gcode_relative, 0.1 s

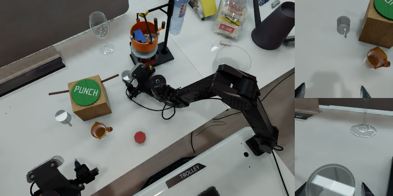R 496 5 41, 89 38 -25, 39 -92 0, 49. L 236 319 207, 77 3 -64, 4 -100 0, 59. Camera 117 126 771, 32 -18 -93, -48 -87 1

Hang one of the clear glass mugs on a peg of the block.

T1 G91 G1 X-0.1 Y-0.6 Z18.3 A0.5 B1.8 C-0.4 S36.6
T2 G91 G1 X0.0 Y0.0 Z0.0 A0.0 B0.0 C0.0 S60.3
